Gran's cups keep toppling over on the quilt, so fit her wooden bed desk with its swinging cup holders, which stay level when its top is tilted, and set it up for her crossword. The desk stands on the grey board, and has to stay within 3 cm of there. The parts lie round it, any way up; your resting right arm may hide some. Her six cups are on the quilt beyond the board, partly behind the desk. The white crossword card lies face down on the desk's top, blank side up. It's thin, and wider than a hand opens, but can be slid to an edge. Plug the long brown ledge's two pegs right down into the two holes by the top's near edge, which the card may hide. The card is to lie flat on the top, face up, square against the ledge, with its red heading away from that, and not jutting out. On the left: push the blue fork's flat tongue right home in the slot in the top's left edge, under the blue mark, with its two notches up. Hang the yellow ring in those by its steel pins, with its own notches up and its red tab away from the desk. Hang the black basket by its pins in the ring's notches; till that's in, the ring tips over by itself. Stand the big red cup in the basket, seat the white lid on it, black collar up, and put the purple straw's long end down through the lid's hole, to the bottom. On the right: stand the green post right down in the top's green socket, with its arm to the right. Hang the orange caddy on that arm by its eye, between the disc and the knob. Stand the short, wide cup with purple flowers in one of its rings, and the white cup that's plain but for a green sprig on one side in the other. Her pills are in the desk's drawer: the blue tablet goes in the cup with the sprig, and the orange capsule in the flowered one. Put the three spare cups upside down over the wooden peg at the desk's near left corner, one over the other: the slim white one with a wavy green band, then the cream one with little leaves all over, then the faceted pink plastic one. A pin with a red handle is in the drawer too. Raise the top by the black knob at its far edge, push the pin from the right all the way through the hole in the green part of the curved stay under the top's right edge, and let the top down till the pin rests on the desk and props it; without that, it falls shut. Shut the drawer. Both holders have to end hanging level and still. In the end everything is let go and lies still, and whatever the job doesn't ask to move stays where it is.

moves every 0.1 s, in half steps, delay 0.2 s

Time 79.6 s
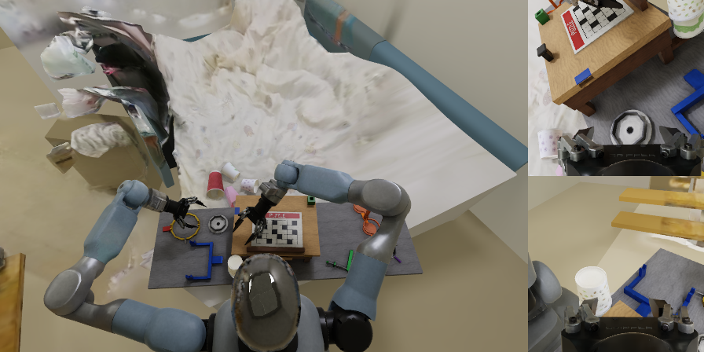C556 R476759355440558445434502575069e588677348 L439779395559581506453540422087e369715303

L527552599519514539500
L534556594518516537500
L543560587520516534500
L546562584519516533500
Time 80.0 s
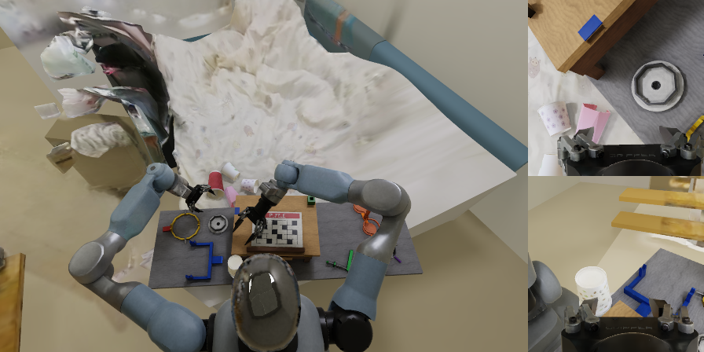C556 R476759355440558445434502575069e588677348 L443789412538592512436536432087e378715320

L552566571519518530500
L556568566519520527500
L545560548515518522500
L540550536512514516500
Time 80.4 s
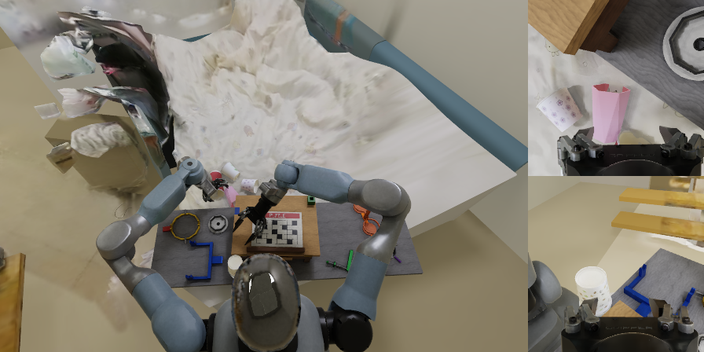C556 R476759355440558445434502575069e588677348 L452802429519595524421529446087e390717335

L517526517506506508500
L506510503
L496500502
hold
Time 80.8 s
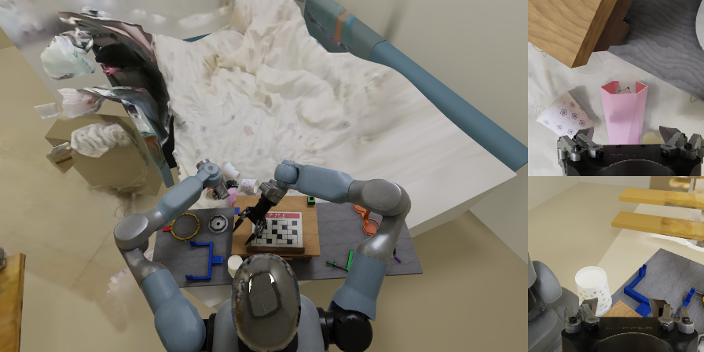C556 R476759355440558445434502575069e588677348 L458808433514595528416526453087e397719341

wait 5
L506518505
L512536511499502499500
L512548508
L506544508
L503532505
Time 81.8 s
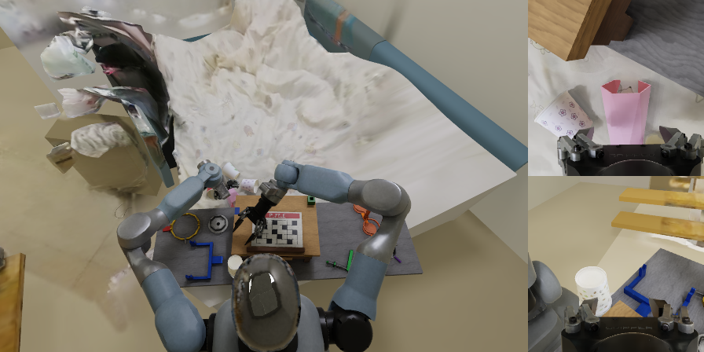C556 R476759355440558445434502575069e588677348 L459813435515595527416526453087e398720342

L504522504
L503512503500500500494
L503506500500500500494
L503502500500500500488
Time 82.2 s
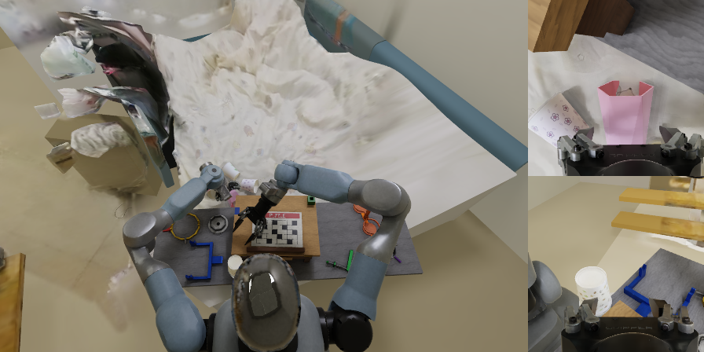C556 R476759355440558445434502575069e588677348 L459817436514595527416526453086e400723343

L503502500499502501488
L501502499499502501488
L503502497500500500488
L501500499500500500488
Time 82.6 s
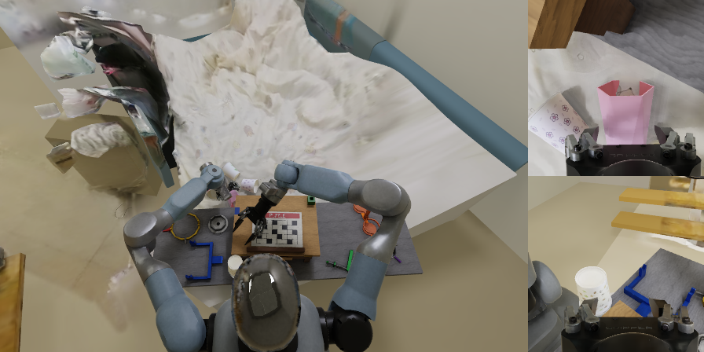C556 R476759355440558445434502575069e588677348 L459818436514595527416526453072e400723343

L501500499500500500488
L504500498500502500488
L504500498500502500488
L503500500500500500488
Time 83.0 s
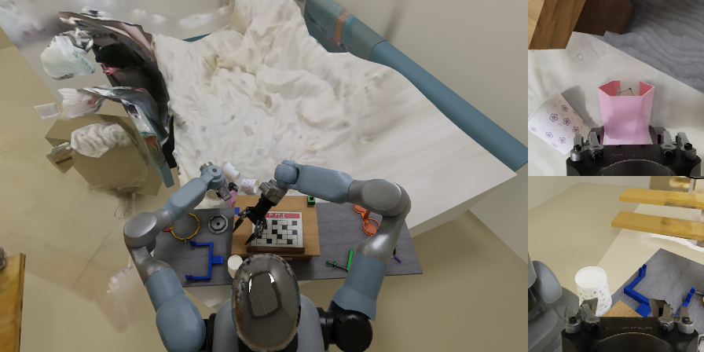C556 R476759355440558445434502575069e588677348 L459818436514595527416526453058e400723343

L503502500500500500494
L504500498500500500494
L503478497500502500494
L503456497500502500504
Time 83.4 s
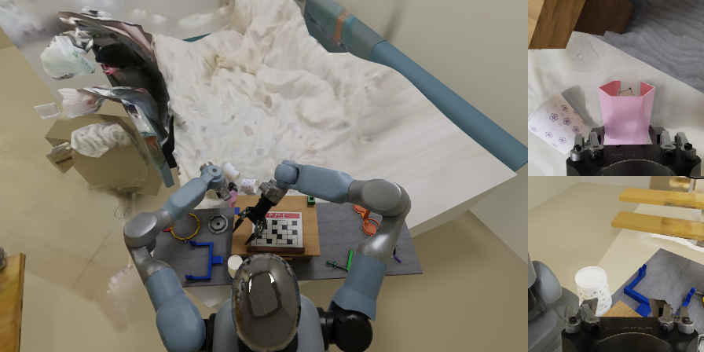C556 R476759355440558445434502575069e588677348 L459818437514595527416526453058e400722343

L503440503
L506436503
L507460501
L506484503
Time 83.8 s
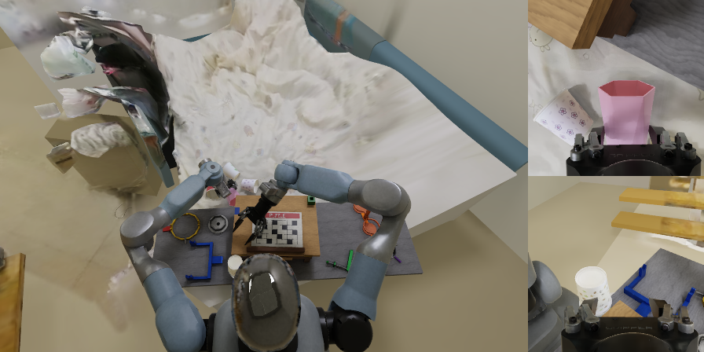C556 R476759355440558445434502575069e588677348 L459809436514595527416525453058e399720343

L504500498
L504500498
L504500498
L504500498
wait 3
L494474497508498500500
L490448496520498499500
L483414495531498498500
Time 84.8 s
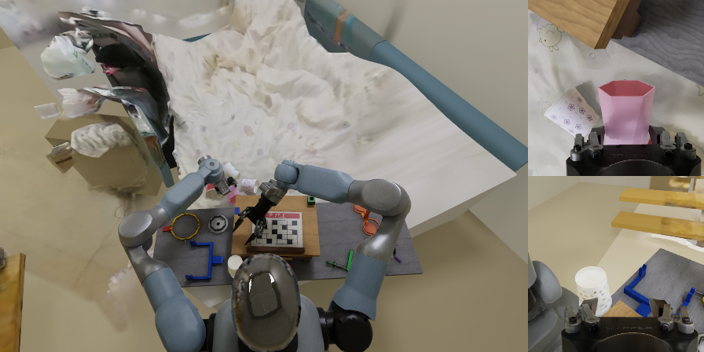C556 R476759355440558445434502575069e588677348 L458804436514594531416528453058e395717339

L487396491535500497500
L488384487537504495500
L488380484538504496500
L488380481537504495500e442498427
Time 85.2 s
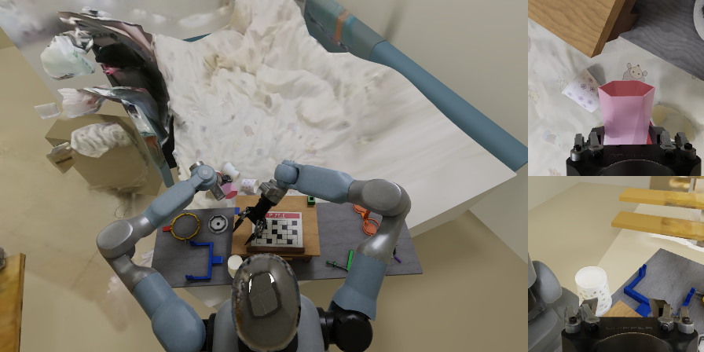C556 R476759355440558445434502575069e588677348 L455787435515585550417538460058e385714330

L493380478535508494500e449504428
L493382478534510492500
L491384474532510494500
L494382471531514495500
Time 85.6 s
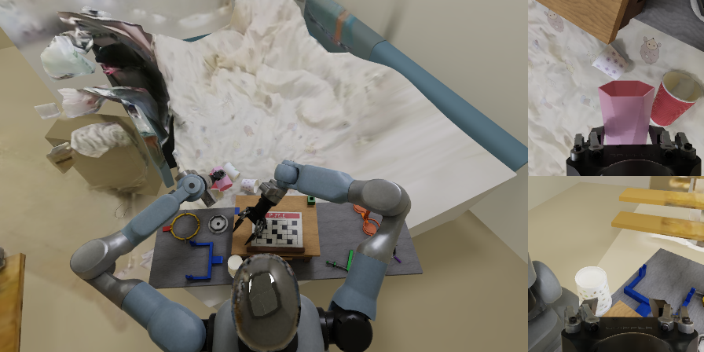C556 R476759355440558445434502575069e588677348 L452764432520570568417550474058e374712315

L495382466531516495500
L495384463529518494500
L498386458528522493500
L500388449528526493500e477514421
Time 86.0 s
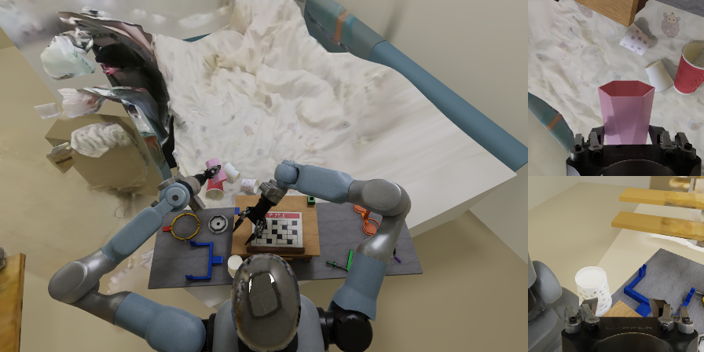C556 R476759355440558445434502575069e588677348 L451738425534551579418557498058e367712298

L503392443527526494500e483516420
L508406432527530494500
L513414423528536496500
L515436411527536497500
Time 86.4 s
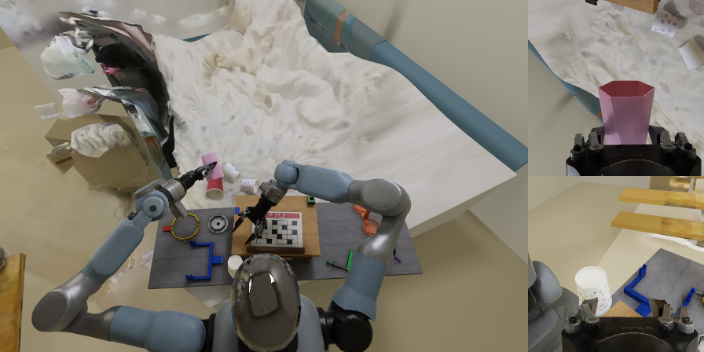C556 R476759355440558445434502575069e588677348 L453719414550536578422559523058e364714283

L521448401530538497500
L527476398528536498500
L526500399525532499500
L530524398527528497500
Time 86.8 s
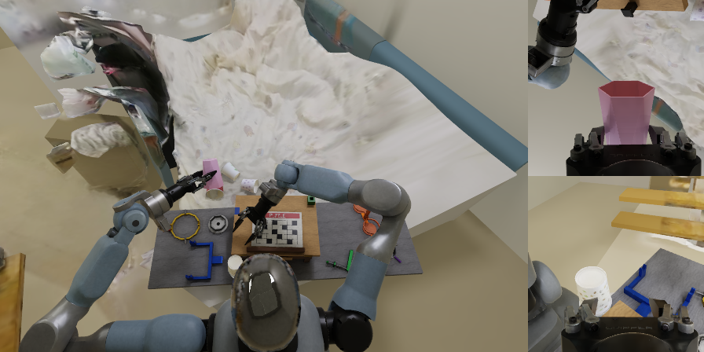C556 R476759355440558445434502575069e588677348 L457707395571519568434552555058e363715265

L531536396530526497500
L534552396528524496500
L534558399528520496500e520466432
L531568402527516494500e518458447
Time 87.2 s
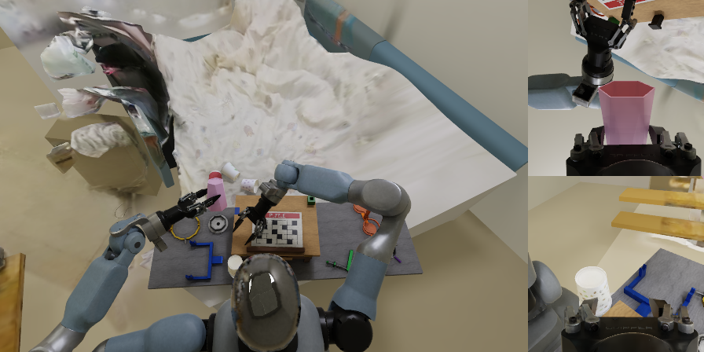C556 R476759355440558445434502575069e588677348 L464712374584504555448537577058e365713250

L532576405527516494500
L528580409526514491500
L526580411526512491500
L524580417525508490500
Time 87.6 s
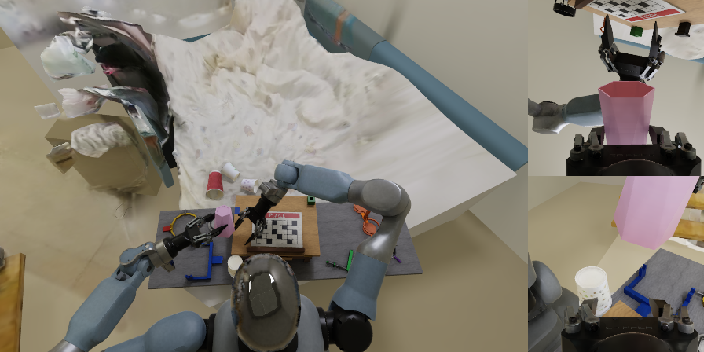C556 R476759355440558445434502575069e588677348 L470725355589488544458519589058e368708243

L524578422525508490500
L518568438518506492500
L510558456514502494500
L505526480510500495500
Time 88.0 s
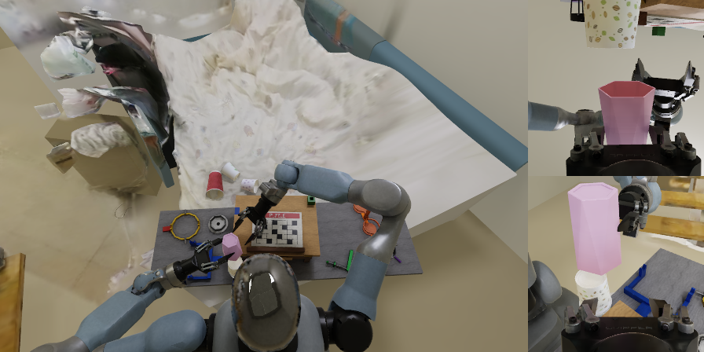C556 R476759355440558445434502575069e588677348 L475740339591476535465505593058e367710246

L501506493505500497500e505534486
hold
hold
hold
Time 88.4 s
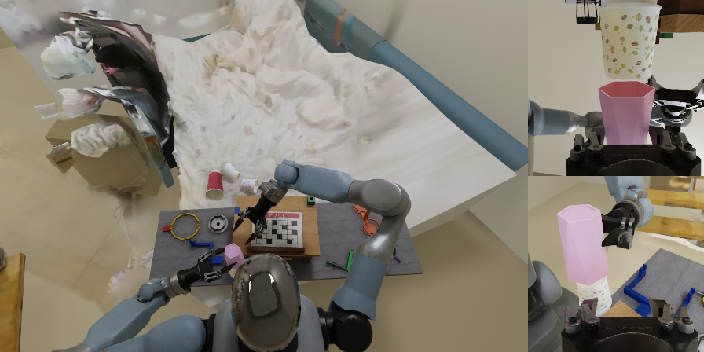C556 R476759355440558445434502575069e588677348 L475743336590473534465502594058e367718244

hold
L497514500
L496528499500500503500
L496528499
L497520500e506528487
L500516500e506530487
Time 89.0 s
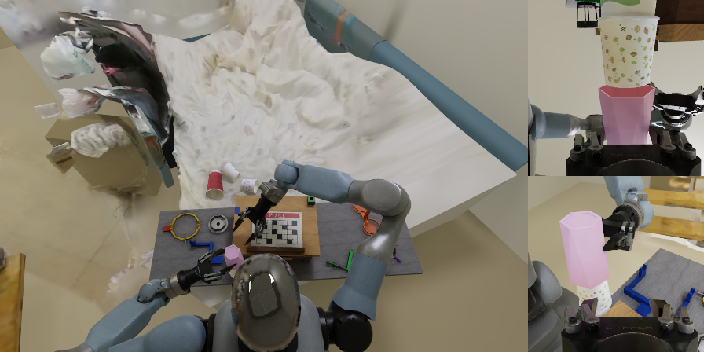C556 R476759355440558445434502575069e588677348 L475747336590474534465501594058e367720243

L500514503
L500520500
L500528500e505530497
L500520500e513538479
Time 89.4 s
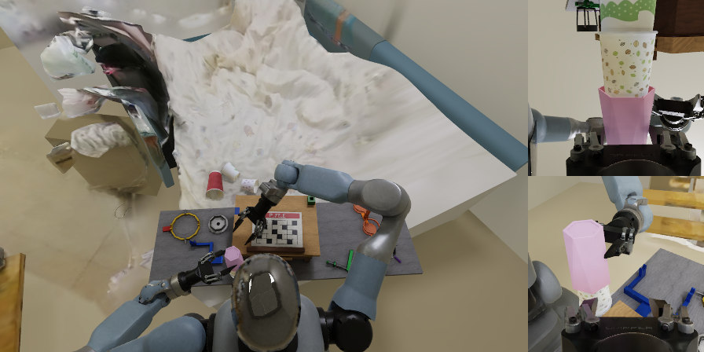C556 R476759355440558445434502575069e588677348 L475750336590474534465501594058e368724242

L500516503
L500516503
L500520500e513534482
L500512500e524546465
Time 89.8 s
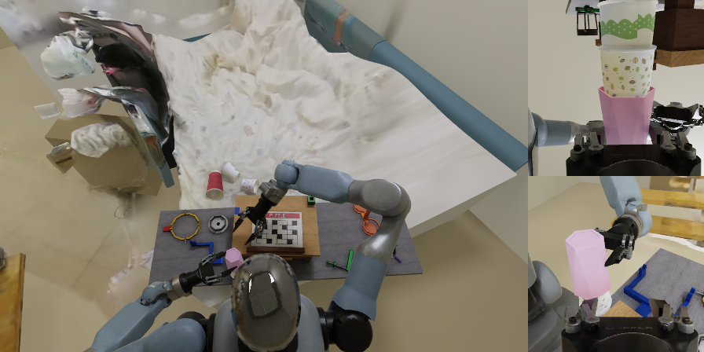C556 R476759355440558445434502575069e588677348 L475754336590474534465501594058e370730240

L499508501
L499512501
L499518501e524542476
L499524501e532554467
